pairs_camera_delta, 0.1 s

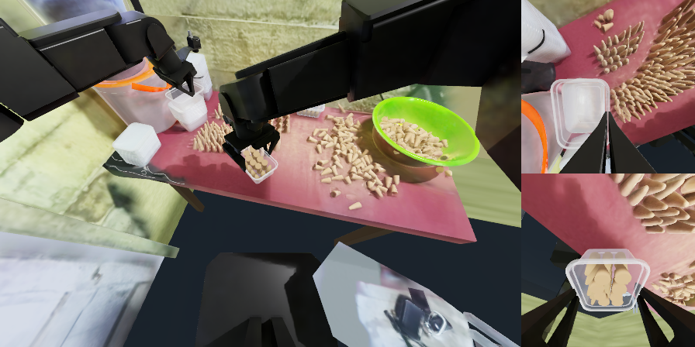R -13 -35 437, 13 64 76, 79 -53 31, 77. L -216 -252 513, 16 30 94, 80 52 -30, 1. Base. Camera 465, 0 -51 -86

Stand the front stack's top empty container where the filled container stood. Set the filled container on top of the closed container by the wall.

R: position x=+0 y=-3 z=-3 rotation rx=+0.2 ry=-0.1 rz=+0.1 grip=-3 | L: position x=+4 y=+0 z=-3 rotation rx=+0.2 ry=+0.4 rz=+0.4 grip=-1 | base forward=+0 left=+0 turn_left=+0.0
